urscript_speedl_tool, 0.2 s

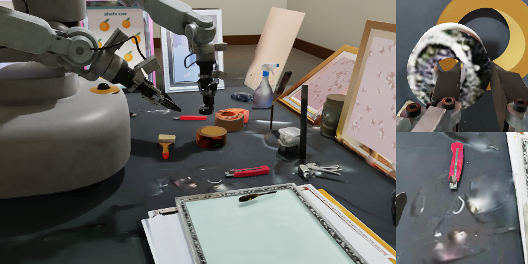R -62 331 1002, 77 59 25, 31 -1 -95, 92. L 43 472 1380, 8 100 -2, 53 -6 -85, 20. Camera 600, 0 38 93, 100 0 0

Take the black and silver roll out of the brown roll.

speedl(in_tool([0.000, 0.000, 0.000, 0.00, 0.00, 0.00]), a=5) # right
rq_move(0) # right
speedl(in_tool([-0.003, -0.134, -0.037, 0.01, -0.01, 0.00]), a=5) # left
rq_move(255) # left
